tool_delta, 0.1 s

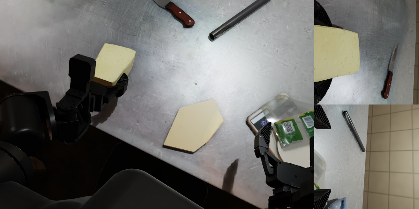R 330 623 83, 28 27 92, 96 0 -29, 105. L -141 710 256, 23 67 71, 95 0 -31, 85. Camera 778, 0 98 22, 100 0 0

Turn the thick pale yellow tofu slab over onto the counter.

L504500499500501500493
